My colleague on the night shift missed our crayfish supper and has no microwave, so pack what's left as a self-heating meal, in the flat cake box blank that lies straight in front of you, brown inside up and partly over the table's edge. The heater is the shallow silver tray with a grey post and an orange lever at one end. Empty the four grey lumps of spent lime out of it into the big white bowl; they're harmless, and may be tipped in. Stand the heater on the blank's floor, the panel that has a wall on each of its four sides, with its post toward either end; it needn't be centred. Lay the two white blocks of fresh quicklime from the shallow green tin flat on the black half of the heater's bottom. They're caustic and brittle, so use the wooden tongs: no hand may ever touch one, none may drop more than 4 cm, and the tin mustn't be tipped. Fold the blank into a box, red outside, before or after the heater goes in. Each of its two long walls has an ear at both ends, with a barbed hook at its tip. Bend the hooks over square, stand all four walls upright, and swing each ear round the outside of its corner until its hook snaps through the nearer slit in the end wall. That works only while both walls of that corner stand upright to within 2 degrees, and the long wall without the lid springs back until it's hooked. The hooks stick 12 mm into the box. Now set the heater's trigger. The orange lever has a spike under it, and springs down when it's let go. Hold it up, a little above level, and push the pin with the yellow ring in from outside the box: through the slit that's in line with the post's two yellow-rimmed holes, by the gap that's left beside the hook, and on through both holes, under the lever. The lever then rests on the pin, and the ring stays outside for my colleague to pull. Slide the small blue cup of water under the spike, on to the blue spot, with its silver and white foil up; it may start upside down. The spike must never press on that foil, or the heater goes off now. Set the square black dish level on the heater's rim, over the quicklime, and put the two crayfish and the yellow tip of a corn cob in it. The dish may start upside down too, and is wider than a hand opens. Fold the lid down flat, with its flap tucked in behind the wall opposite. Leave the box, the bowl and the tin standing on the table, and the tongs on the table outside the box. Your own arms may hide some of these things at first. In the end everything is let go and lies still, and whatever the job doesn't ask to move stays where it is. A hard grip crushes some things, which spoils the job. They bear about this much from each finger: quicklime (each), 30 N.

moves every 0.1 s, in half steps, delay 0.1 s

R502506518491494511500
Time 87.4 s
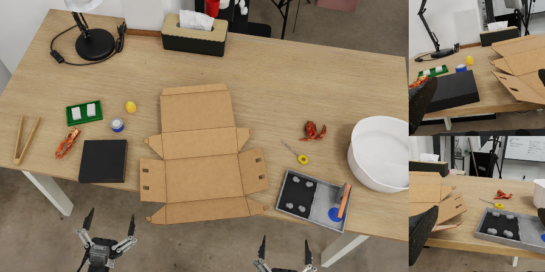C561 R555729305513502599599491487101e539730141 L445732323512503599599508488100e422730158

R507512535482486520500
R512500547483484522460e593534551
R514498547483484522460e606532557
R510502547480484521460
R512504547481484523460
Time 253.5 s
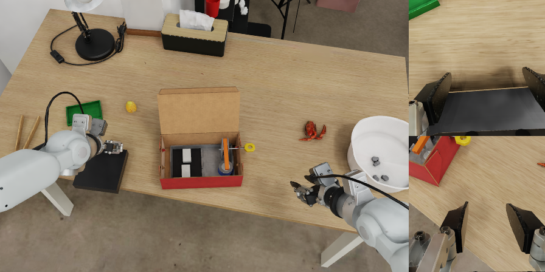C561 R566724340472577558590500543043e614626219 L427759381507588547599500487075e381644280

L503506477498508500500
L501506480498508500500
L500506486
L499506492e504492501
L499504494e506492501
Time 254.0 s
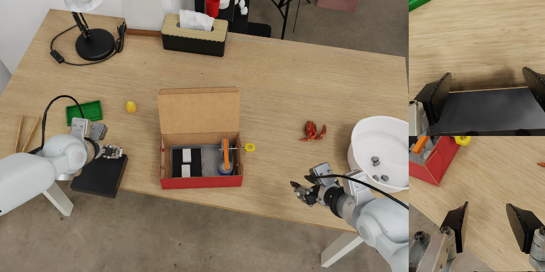C561 R566724340472577558590500543043e614626219 L428759378509588546598499482075e379644278

L499504496
L499502496
L501502496
L501502496
hold
hold
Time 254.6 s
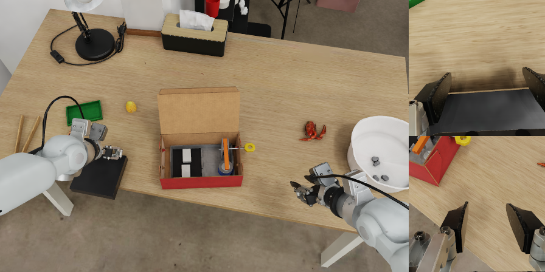C561 R566724340472577558590500543043e614626219 L428760377509588546598499481075e380642278

hold
L501470504502502504500
L501438510505504505500
L500432502516510514500
L494448485523516521500
L498476454521518523480
L495484446521518523480
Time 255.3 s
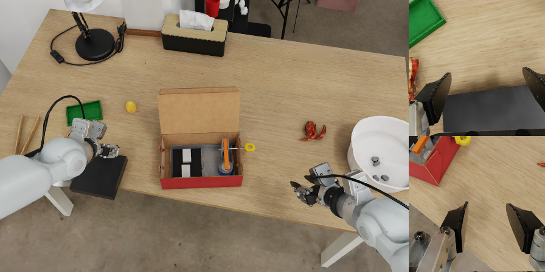C561 R566724340472577558590500543043e614626219 L426748376502583555595515474072e377638274

L498490440521520523485
L496492440521518523500
L496496438521518523500
L496496440521518523500e470518472
L494498438521518523500e470522474
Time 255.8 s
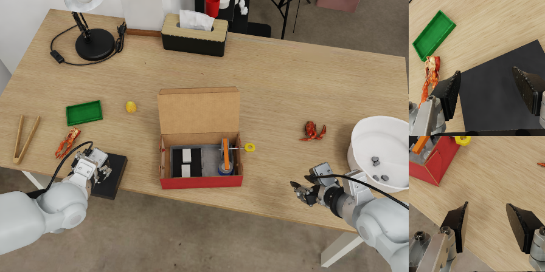C561 R566724340472577558590500543043e614626219 L423745364494569572584543466055e371637266

L494502438521518523500
L494506436519518524500
L492504439519516524500
L492506437519516524500
L492508437519518524500e485528490
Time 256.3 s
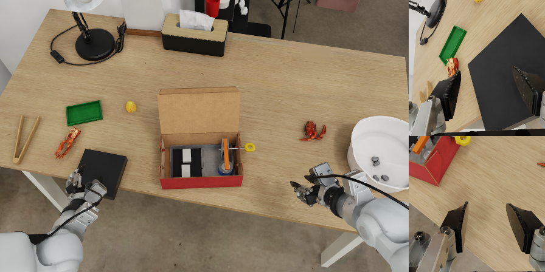C561 R566724340472577558590500543043e614626219 L421742351493550586565568466055e366641262

L490512437519518524500e485532492
L484516438519516524500
L486520437517516526500
L486524437517516526500
L489532445519516526500e483566494
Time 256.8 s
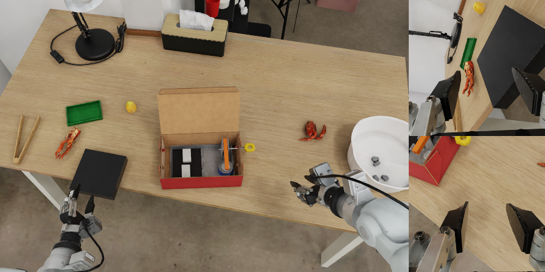C561 R566724340472577558590500543043e614626219 L419742337499530596542587474055e364648263

L486542451519516526500e478580485
L482554470519514526500
L493560489520516528500
L501556506519516526500e502580504
L498548512517512522500e492570485
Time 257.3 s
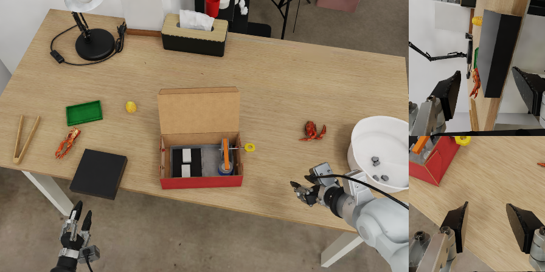C561 R566724340472577558590500543043e614626219 L418751329510512599517598487055e364665265

L492536513514508516500
L496522517509506511500
L503508520507506507500e492520485
L505500522507506505500e485516474
L494502519507502505500
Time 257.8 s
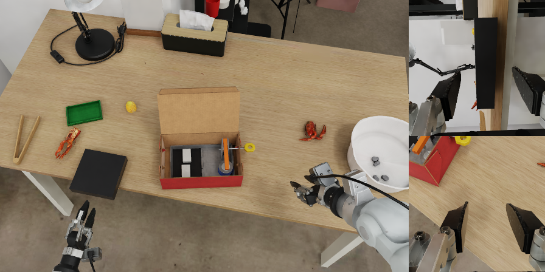C561 R566724340472577558590500543043e614626219 L419757333517503599506600496055e363675263

L498502516505502505500
L502502516505502505500e492512483
L504500516505502505500e487516475
L495502511
L497502504
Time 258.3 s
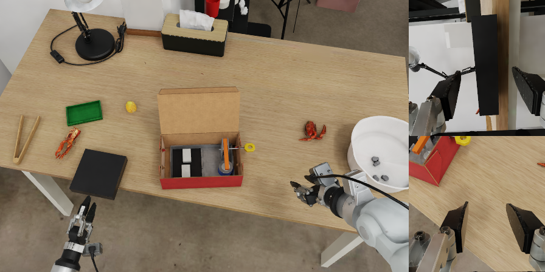C561 R566724340472577558590500543043e614626219 L419757337518500598501600500055e361677260

hold
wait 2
L498502516
L498504529500502500500
L498500531
L499496526e492506485
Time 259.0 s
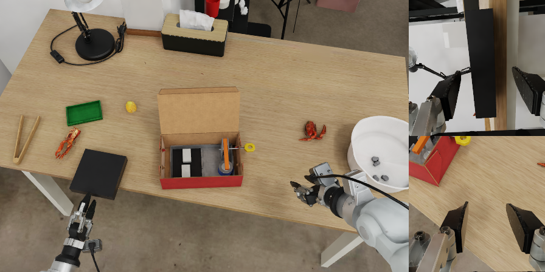C561 R566724340472577558590500543043e614626219 L418759340519500598501600499055e362678260

L503496522e490508481
L498498518
L502500516
L504500516
L504498516e497506492
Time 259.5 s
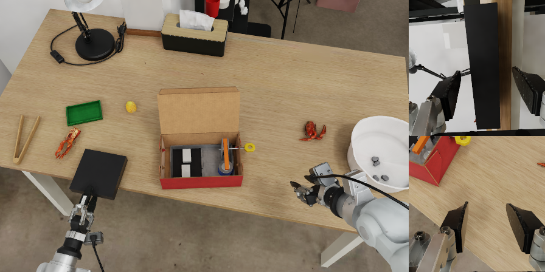C561 R566724340472577558590500543043e614626219 L419758345519500598501600500055e361679259

L504496514e495506489
L497498504500500500460
L496502501500500500460
L498500500500500500460
L500502500500500500473
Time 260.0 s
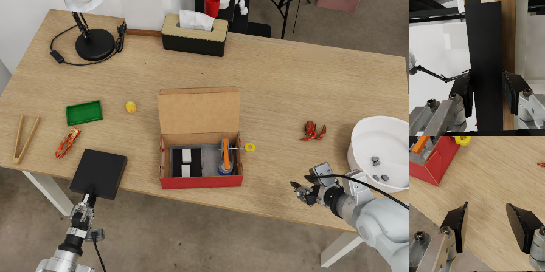C561 R566724340472577558590500543043e614626219 L419758347520500598501600500028e360679257

L500502500500500500473
L500502500500500500473
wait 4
L500458500
L500416500
L500382502
L504376503
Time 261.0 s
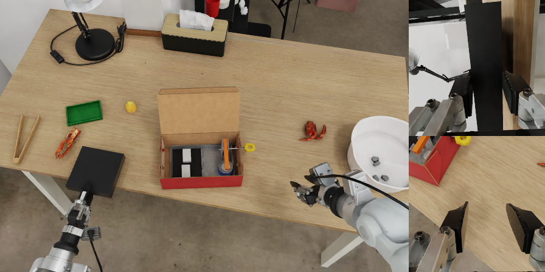C561 R566724340472577558590500543043e614626219 L419750346520502598500600498028e357675252

L504420501494500452490
L504464501486498409490
L504488501483498397490e496516488
L504494499481500398490e496518486
L498492500483500397490
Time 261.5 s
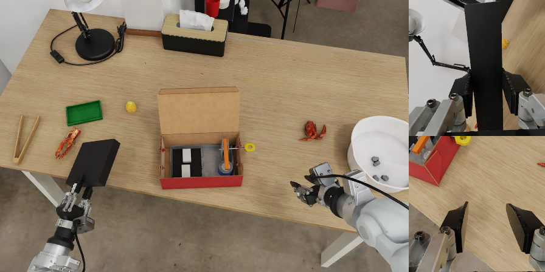C561 R566724340472577558590500543043e614626219 L420739346520501598558580487028e352670242

L498494502483500399490
L502496502481500400490
L504494501481500398490
L496498501478498404490e484574391
L496488501489498427490e487584385
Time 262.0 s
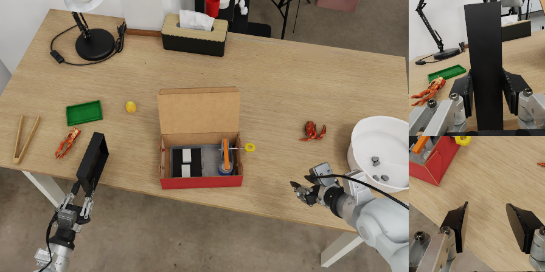C561 R566724340472577558590500543043e614626219 L421740346521502598598507479028e352675240

L488482500485498401490e496604355
L480478499479496372490e506614342
L463472497474492344490e513612335
L441462495471486324490e523612322
L423452496470482314490e537612316
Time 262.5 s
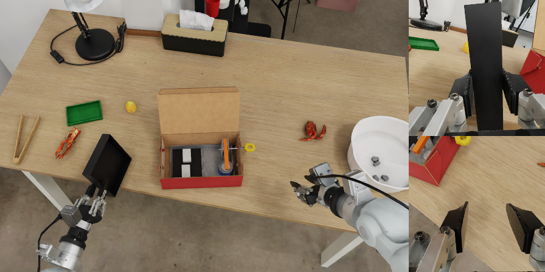C561 R566724340472577558590500543043e614626219 L431744347526507596587456480028e353691226

L417446495472480312490e551612318
L415438499474478314490e565606332
L423438500487480367490e553572378
L437446500500484423490e533538427
L470470500504492483490
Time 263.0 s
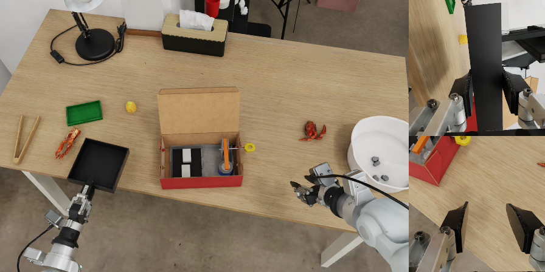C561 R566724340472577558590500543043e614626219 L424739346522502598503400501028e361709201

L500490500
L502492502
L502492502
L502492502
L502494502
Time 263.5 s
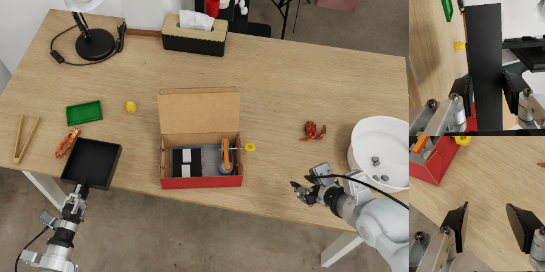C561 R566724340472577558590500543043e614626219 L422738346520500598499400501028e362710199

L502496502
hold
hold
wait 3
L500530500
L500558500
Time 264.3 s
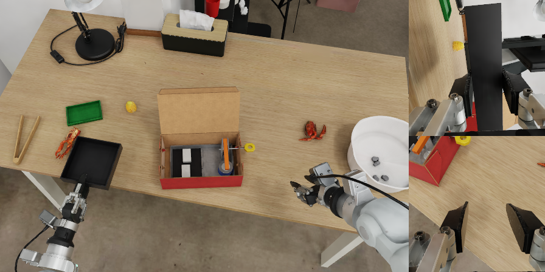C561 R566724340472577558590500543043e614626219 L422737346520500598499400500028e362710199

L496566499
L496554499
L498544500e524530495
L500542500e523530493
L496534501
